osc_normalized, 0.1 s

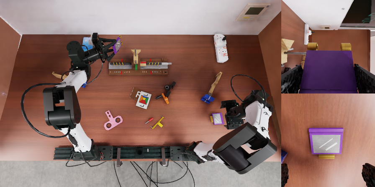R 184 -434 85, 1 2 -100, -100 -7 -1, 88. L 497 131 249, 45 -89 -1, 2 0 100, 64. Camera 38 5 903, 31 0 -95, 0 -100 0

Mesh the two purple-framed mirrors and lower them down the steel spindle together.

[0.016, 0.009, -0.048, -0.008, -0.003, 0.017, -1.00, 0.000, 0.000, 0.000, 0.000, 0.000, 0.000, 0.47]
